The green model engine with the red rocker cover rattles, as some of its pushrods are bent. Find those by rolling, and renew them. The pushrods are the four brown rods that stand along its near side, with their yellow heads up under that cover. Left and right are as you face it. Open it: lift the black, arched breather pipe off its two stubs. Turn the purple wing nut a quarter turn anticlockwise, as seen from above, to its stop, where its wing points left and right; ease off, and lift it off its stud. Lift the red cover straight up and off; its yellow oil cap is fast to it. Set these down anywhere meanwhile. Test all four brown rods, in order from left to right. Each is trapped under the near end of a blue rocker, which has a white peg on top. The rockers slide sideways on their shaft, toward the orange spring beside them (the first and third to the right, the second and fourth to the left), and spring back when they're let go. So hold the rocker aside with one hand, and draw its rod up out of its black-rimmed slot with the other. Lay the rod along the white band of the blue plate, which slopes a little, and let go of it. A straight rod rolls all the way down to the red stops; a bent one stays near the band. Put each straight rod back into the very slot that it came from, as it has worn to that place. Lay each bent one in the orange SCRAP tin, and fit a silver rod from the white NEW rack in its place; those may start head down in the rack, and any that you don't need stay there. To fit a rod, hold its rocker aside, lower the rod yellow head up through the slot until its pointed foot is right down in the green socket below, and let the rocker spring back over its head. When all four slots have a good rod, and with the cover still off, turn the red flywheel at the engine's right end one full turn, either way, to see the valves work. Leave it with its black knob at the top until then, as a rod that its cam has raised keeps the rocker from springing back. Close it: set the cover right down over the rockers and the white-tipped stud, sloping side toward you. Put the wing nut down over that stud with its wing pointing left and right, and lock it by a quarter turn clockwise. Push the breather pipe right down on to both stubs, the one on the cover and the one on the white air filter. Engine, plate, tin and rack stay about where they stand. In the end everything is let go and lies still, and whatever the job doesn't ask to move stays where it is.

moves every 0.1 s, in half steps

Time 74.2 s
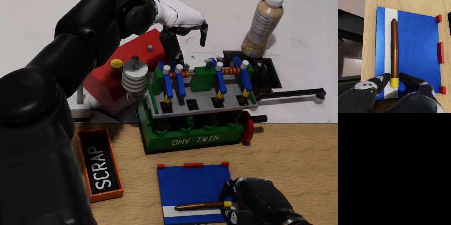C552 R555686340453586518486472595019e589680256 L533644395538592495560479577056e473608326

R502490500500500500516 L492504499
R504484500500500500505e478496502 L492504499
R504470502e471494510 L492504499
R500460500 L492504499
R498470502 L492504499
